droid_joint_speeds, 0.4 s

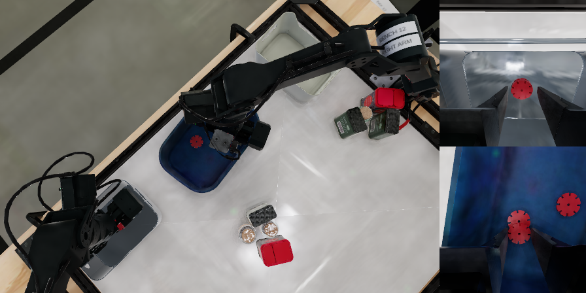R joints -34 131 100 -54 -12 -57, 227 -59 17, -12 21 -97, 92 40 -3, 30. L joints 55 105 66 -50 -1 -35, 260 278 28, 1 0 -100, 0 -100 0, 40. Camera 140 48 755, 11 -10 -99, -70 -72 -1

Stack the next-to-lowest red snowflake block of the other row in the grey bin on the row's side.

[0.01, -0.08, 0.22, -0.34, 0.06, 0.09, 0.75, -0.01, -0.08, 0.09, -0.15, -0.01, 0.02, 0.55]
